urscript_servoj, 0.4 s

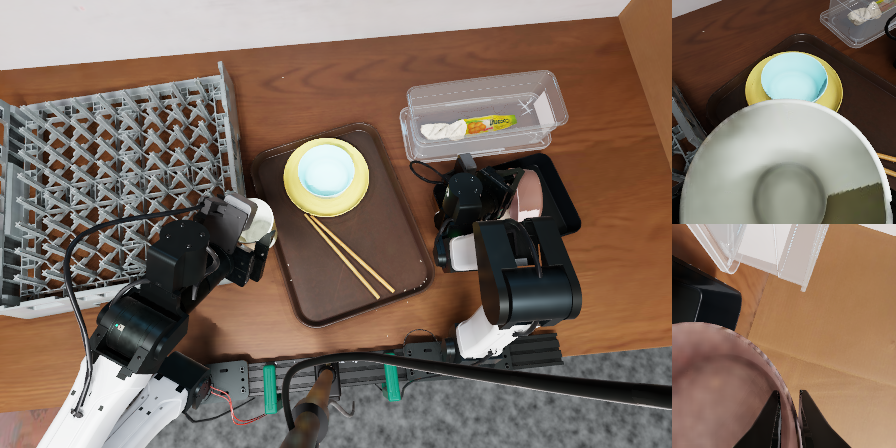R joints 0 101 21 64 57 -92, 325 -402 116, 51 -85 -16, 31 1 95, 8. L joints -33 47 46 -37 2 0, 235 97 236, 66 -44 -61, -55 -84 0, 74. Camera 20 -27 906, 29 -2 -96, -10 -100 -1
servoj([-0.0021, 1.7651, 0.3625, 1.1115, 0.9900, -1.6139]) # right
rq_move(231) # right
servoj([-0.5778, 0.8188, 0.8004, -0.6391, 0.0278, 0.0045]) # left
rq_move(47) # left

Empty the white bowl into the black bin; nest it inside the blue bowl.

servoj([0.0116, 1.7590, 0.3669, 1.0859, 1.0359, -1.6165]) # right
rq_move(255) # right
rq_move(160) # left
